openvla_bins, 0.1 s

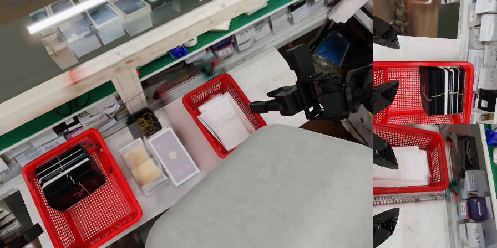R 218 -72 807, -38 -8 92, 84 -45 31, 70. L -387 273 662, 0 -1 100, 84 -55 0, 58. Camera 889, 0 -29 -96

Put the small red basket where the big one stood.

done
